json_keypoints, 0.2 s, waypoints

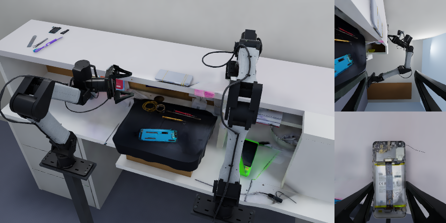R 474 -243 379, 48 12 -87, 21 -98 -2, 69. L 278 151 389, 35 -94 0, -1 0 100, 98. Camera -612 -325 1144, 70 25 -67, 34 -94 0
{"right": {"points": [417.2, -257.9, 483.4, 465.1, -199.8, 379.9, 483.8, -286.6, 378.0]}, "left": {"points": [235.7, 263.4, 389.3, 277.3, 150.8, 448.3, 277.9, 151.1, 330.4]}}

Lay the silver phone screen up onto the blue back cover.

{"right": {"points": [352.7, -239.2, 494.7, 416.1, -168.6, 412.0, 426.7, -241.5, 392.9]}, "left": {"points": [224.1, 240.5, 377.4, 269.1, 128.6, 435.2, 267.2, 129.2, 317.0]}}
